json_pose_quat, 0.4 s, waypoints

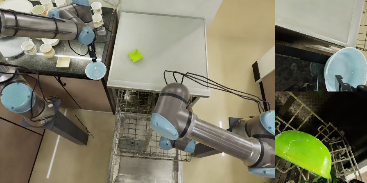R 188 -248 -244, 85 -36 -39, 2 -72 69, 8. L 330 307 65, -41 -11 -91, -88 -23 42, 33. Camera -240 19 940, 41 2 -91, 10 -99 2
{"right": {"position": [0.188, -0.248, -0.244], "rotation": [0.323, 0.813, 0.189, 0.447], "gripper": 0.008}, "left": {"position": [0.330, 0.307, 0.065], "rotation": [0.171, 0.774, -0.595, -0.131], "gripper": 0.033}}

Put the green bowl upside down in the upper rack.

{"right": {"position": [0.182, -0.245, -0.257], "rotation": [0.318, 0.812, 0.190, 0.450], "gripper": 0.028}, "left": {"position": [0.316, 0.302, 0.037], "rotation": [0.171, 0.774, -0.596, -0.131], "gripper": 0.029}}
